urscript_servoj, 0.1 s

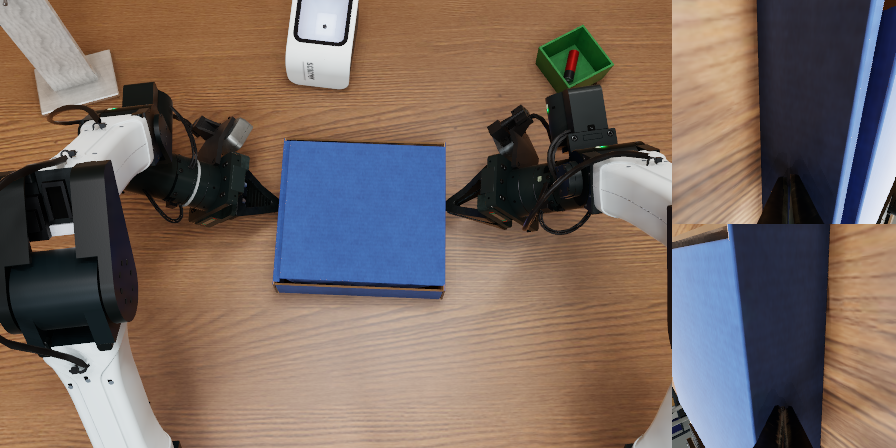R joints 7 113 59 -19 -49 21, 353 -81 40, 9 77 -63, -7 -63 -77, 0. L joints 5 126 77 -50 50 12, 363 153 29, -3 -77 -63, -1 -63 78, 0. Camera 35 39 905, 32 3 -95, -1 -100 -4
servoj([0.1251, 1.9790, 1.0358, -0.3342, -0.8534, 0.3675]) # right
rq_move(255) # right
servoj([0.0831, 2.1987, 1.3431, -0.8677, 0.8701, 0.2162]) # left
rq_move(255) # left

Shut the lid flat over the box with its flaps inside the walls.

servoj([0.1378, 1.9622, 1.0217, -0.3666, -0.8701, 0.3314]) # right
servoj([0.0693, 2.1839, 1.3359, -0.8964, 0.8928, 0.2546]) # left
